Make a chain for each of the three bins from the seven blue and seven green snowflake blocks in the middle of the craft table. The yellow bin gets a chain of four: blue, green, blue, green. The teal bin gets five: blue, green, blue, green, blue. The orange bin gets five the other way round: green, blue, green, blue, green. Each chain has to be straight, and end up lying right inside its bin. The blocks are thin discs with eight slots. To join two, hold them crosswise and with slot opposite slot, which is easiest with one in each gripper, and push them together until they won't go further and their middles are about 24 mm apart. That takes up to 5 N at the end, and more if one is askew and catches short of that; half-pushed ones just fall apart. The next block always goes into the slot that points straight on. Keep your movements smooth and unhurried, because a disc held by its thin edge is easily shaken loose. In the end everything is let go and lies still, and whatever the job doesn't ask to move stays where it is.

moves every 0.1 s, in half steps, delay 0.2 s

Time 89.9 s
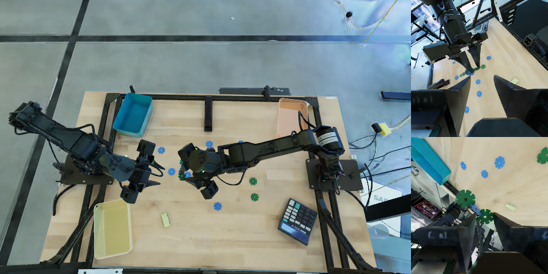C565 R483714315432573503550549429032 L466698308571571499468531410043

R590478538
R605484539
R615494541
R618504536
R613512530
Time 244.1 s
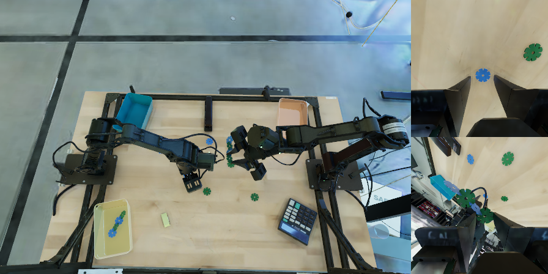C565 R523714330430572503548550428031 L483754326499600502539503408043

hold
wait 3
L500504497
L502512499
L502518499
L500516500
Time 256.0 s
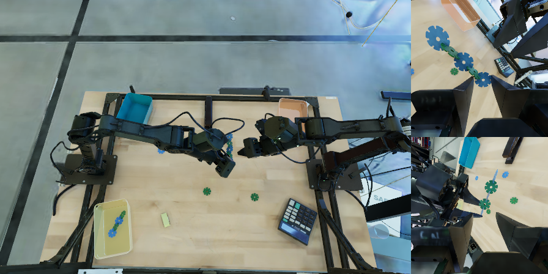C565 R532702331429570504562560550042 L524713326571570498548450428031

R501500504586420498500
R500500503587420497500
R500500503587422497500
R500500503587422497500
R501502504586422495500
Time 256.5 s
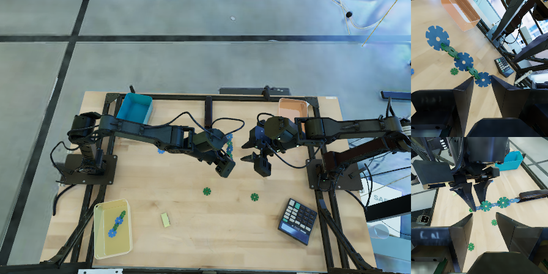C565 R532702329428569503503499600042 L524713326571570498548450428031

R501502504552452497500
R501502504517484499500
R501502504
hold
hold
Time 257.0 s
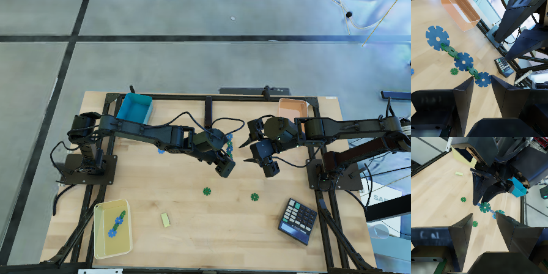C565 R532702329428569502469465588042 L524713326571570498548450428031

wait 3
L494502512501498502500
L479510545506496508500
L456524592514494517500
L427534630520492525500
L396542652522492534500
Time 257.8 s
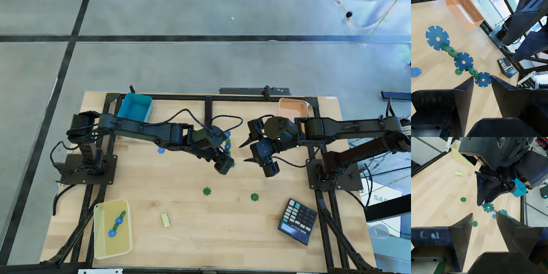C565 R532702329428569502469464588042 L520715335567574502552455427031

L365544661520490541500
L338546655515492544500
L314546636509494547500
L300542609502494547500
L298536577495496545500
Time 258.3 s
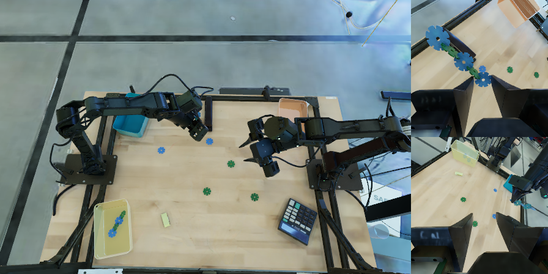C565 R532702329428569502469464588042 L484725373538591518567487427031

L304532544487498541500
L322526517482498535500
L345518496481498528500
L379512484482500519500
L413508480486500514500
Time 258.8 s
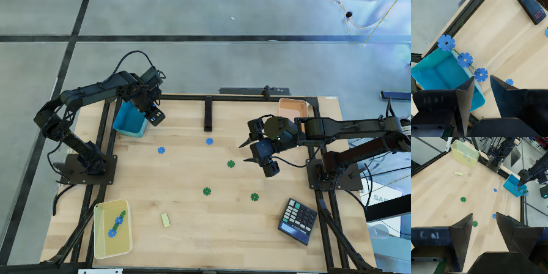C565 R532702329428569502469464588042 L437732383506600507570501429028

L450504486491500507500
L500500500500500500500
L500500500500500500500
L494500499
L492502499
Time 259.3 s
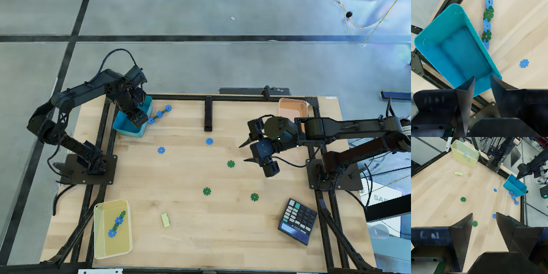C565 R532702329428569502469464588042 L427733381501600501570500429028

hold
hold
hold
hold
L524500514507500505515
L548500528512502511515
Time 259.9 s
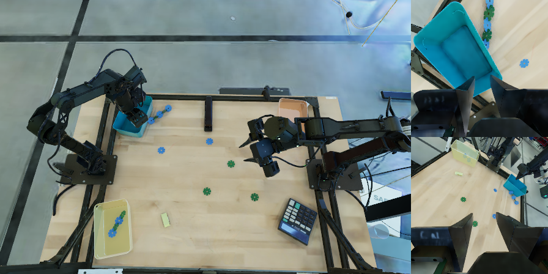C565 R532702329428569502469464588042 L425733380500600500570500429028

L564500538514502514510
L564502538513502513500
L560502537510500510500
L560508537510500510500
L559514535510500510500
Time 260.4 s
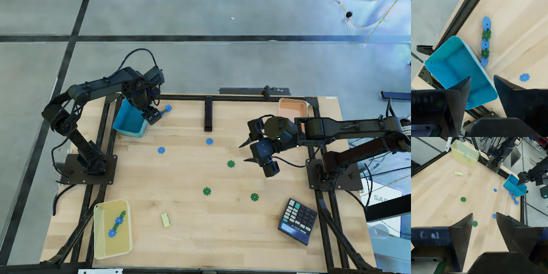C565 R532702329428569502469464588042 L439734389490599510568514428042

L553514532510502510500
L531510519507500505500
L522514515507500505500
L524518514505500506500
L525516516508500507500
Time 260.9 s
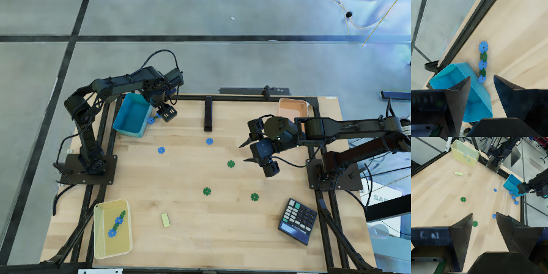C565 R532702329428569502469464588042 L450737395483597517566524429042

L520514512507502505500
L514512512504500505500
L508506507
L505506503504500505500
L502508503507502505500
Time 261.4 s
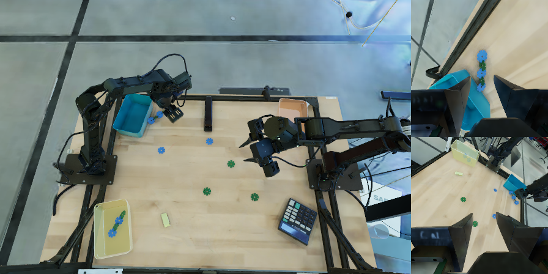C565 R532702329428569502469464588042 L454740398480596521565530430042

L505510503507502505500
L505510503504500505500
L505510503504500505500
L505508503505500503500
L504506502
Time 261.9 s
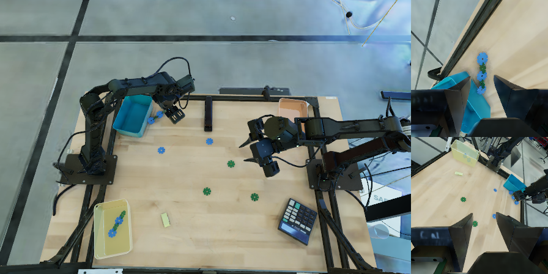C565 R532702329428569502469464588042 L455743398476594525563535431042

hold
hold
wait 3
L500518503506500508494
L499528506513500513494
L499530506516500513489
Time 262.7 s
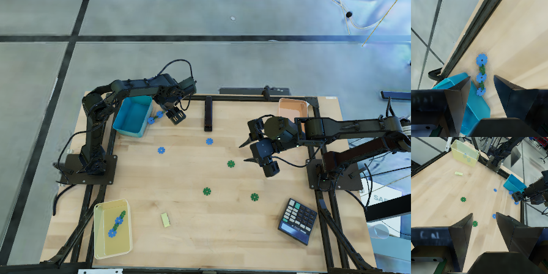C565 R532702329428569502469464588042 L456744399474592528562538431041

L496524508508500507489
L495518507502500503492
L495514507
L495512504
L495510504
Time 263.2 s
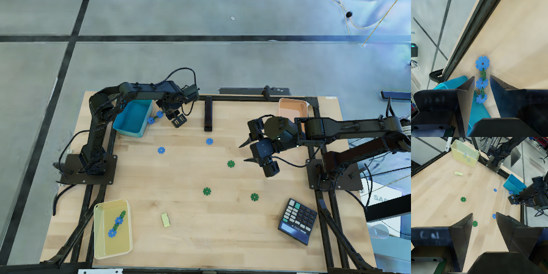C565 R532702329428569502469464588042 L455750400468588534559547434027

L495510504
L497510502
L497510502
L497506502
L497504502500500500494
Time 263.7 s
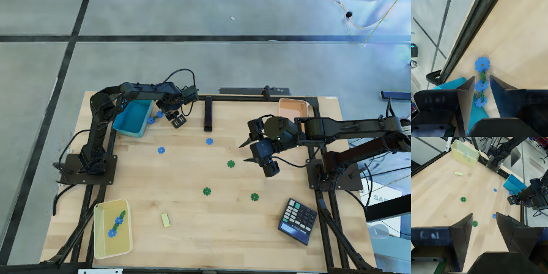C565 R532702329428569502469464588042 L454752401468588534559547434027

L500500500500500500494
L500500500500500500489
L500500500500500500489
L498500501500500500490
L500500500500500500493
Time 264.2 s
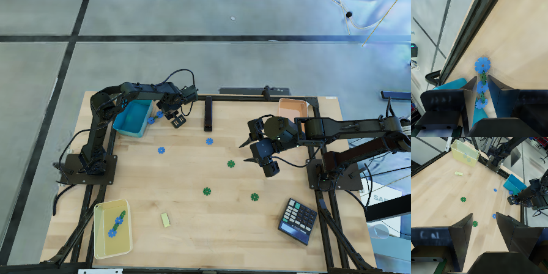C565 R532703329428569502469464588042 L454753401468588534559547434014

L500502500500500500495
L500500500500500500495
hold
hold
hold
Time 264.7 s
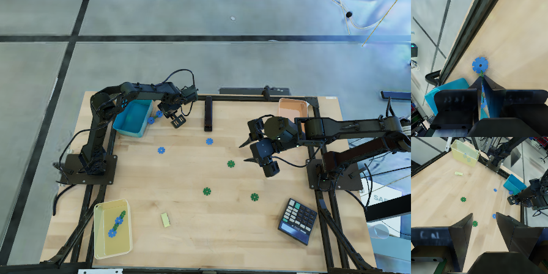C565 R532702329428569502469464588042 L454753401468588534559547435002

hold
L500500500500500500504
hold
hold
hold
L500500500500500500514
L500500500500500500512
L500500500500500500508
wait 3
L498502501508500507500
L496502501517500515500
L494504502521500519500
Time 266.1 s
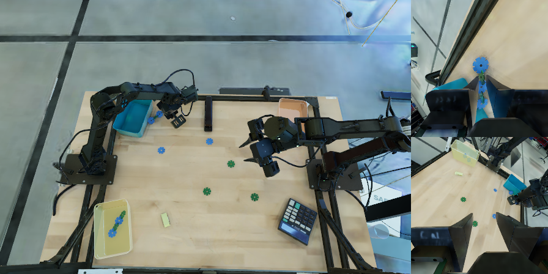C565 R532702329428569502469464588042 L454753402467588535558548435012

L494504505521500519500
L495504504512500511500
hold
L501500502500498500495
L500500500500500500495
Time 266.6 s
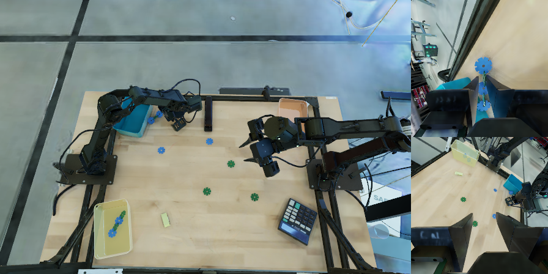C565 R532702329428569502469464588042 L453754402458578546552563442012

L500500500500500500495
L499500498500500500495
hold
hold
hold
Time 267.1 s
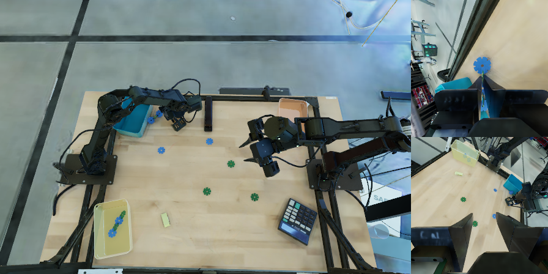C565 R532702329428569502469464588042 L453754402457578546552563442001

hold
L500500500500500500504
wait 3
L502496499
L503492498
L506484495
L508478494
L511470491
L513464487
L516454485
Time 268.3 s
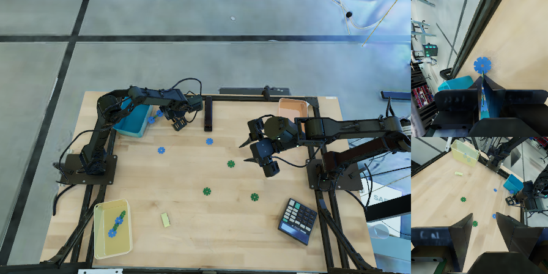C565 R532702329428569502469464588042 L454750401457578546552563442001

L519448482
L522440480
L524436478
L518446481
L513458484
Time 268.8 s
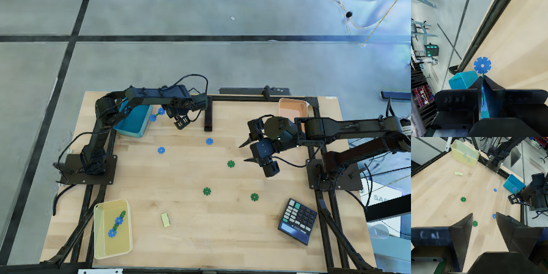C565 R532703329428569502469464588042 L459737396457578547552563442001

L507478492
L505490496
hold
hold
hold
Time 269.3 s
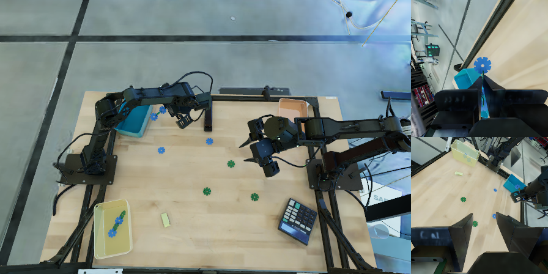C565 R532702329428569502469464588042 L461731394458578547552563442001

hold
L503498500499502498500
L508500494497506500500
L517500486494514499500
L527500479492522499500
L534498473489530496500
L540498463489536496500
L546498455488542494500
L551496449486548496500
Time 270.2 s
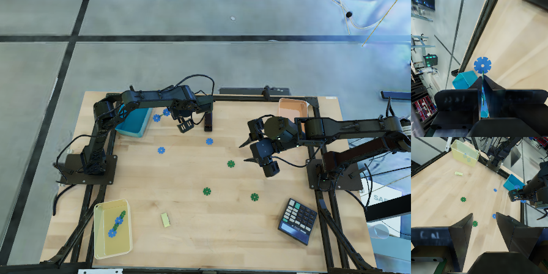C565 R532702329428569502469464588042 L468731389469582548540557428001

L555494443486554496500
L557490437488560494500
L558486428489564493500
L558484423492568493500
L556482417495570494500
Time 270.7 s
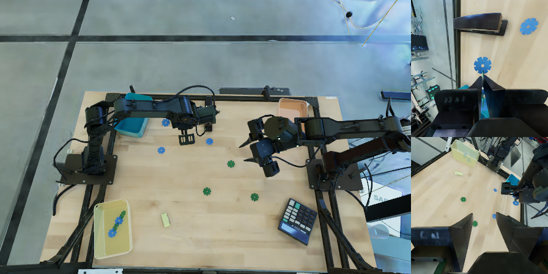C565 R532702329428569502469464588042 L482729373496588546503547412001

L554480413497572493500
L552474408500574490500
L548472406503576490500
L541470403504574489500
L533468404506572488500
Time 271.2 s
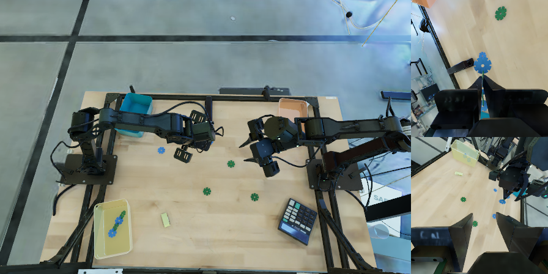C565 R532702329428569502469464588042 L495724351529589536453546425001

L528466406509570485500
L523464407510568484500
L517466412513562484500
L511466417513556484500
L507468425512550486500
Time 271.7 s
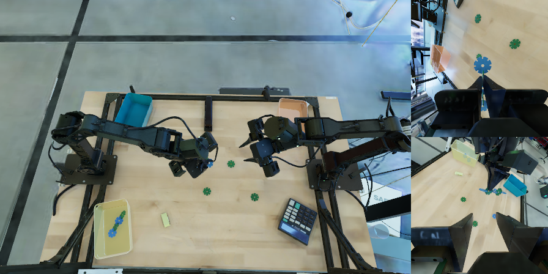C565 R532702329428569502469464588042 L502716327555582515425556466001

L502470435512544486500
L499474444510538487500
L498478456508530488500
L499484470505522491500
L499492483503514495500
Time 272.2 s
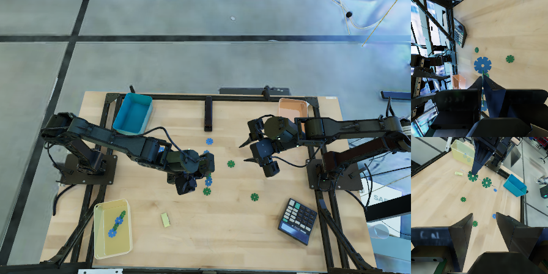C565 R532702329428569502469464588042 L503709312567575500425567500001

L498496494
hold
hold
hold
hold
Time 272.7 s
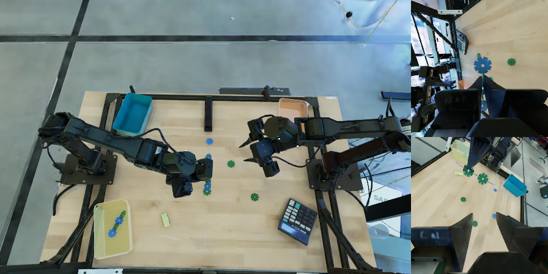C565 R532702329428569502469464588042 L503708309568573497427568505001

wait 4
R499500498
R493500498503494500500
R488500497507484499500
R480498498512476498500
R473498496514470499500
R469498497517464499500
R465500495518458501500
R463500496520456502500
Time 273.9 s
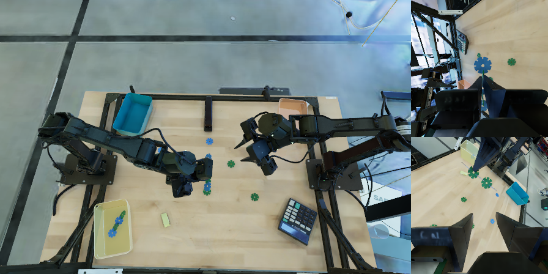C565 R527702329429570494451457576042 L503708309568573497427568505001

R462500497519454505500
R460500501521454507500
R461500503520452509500
R463500504520454512500
R464500506518456513500
